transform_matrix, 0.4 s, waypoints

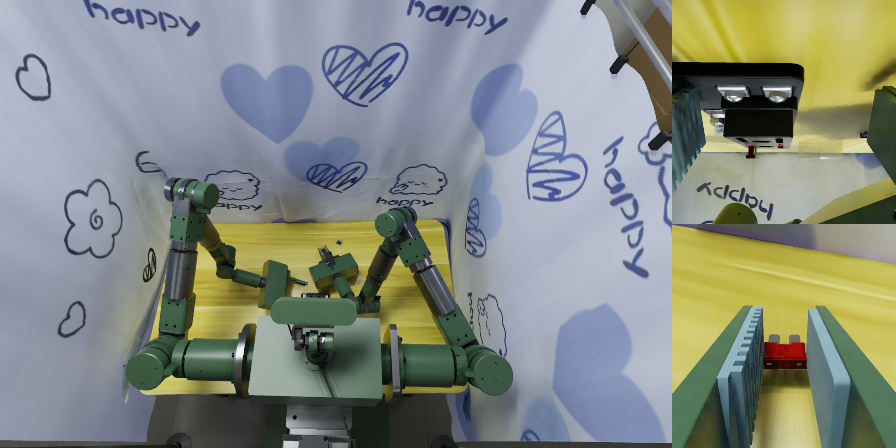R 441 22 30, 84 37 -40, 40 -92 0, 18. L 280 86 22, 0 -80 -60, 100 0 -1, 66. Camera -158 -47 1252, 50 2 -86, 3 -100 -1
right matrix: 0.363 0.401 0.841 0.441 0.162 -0.916 0.367 0.022 0.917 0.003 -0.398 0.030; gripper: 0.018
left matrix: -0.003 1.000 -0.004 0.280 0.601 -0.001 -0.799 0.086 -0.799 -0.005 -0.601 0.022; gripper: 0.066

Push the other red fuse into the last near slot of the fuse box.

right matrix: 0.403 0.403 0.822 0.441 0.181 -0.915 0.361 0.022 0.897 0.003 -0.442 0.055; gripper: 0.004
left matrix: -0.004 1.000 -0.004 0.280 0.601 -0.001 -0.799 0.087 -0.799 -0.006 -0.601 0.021
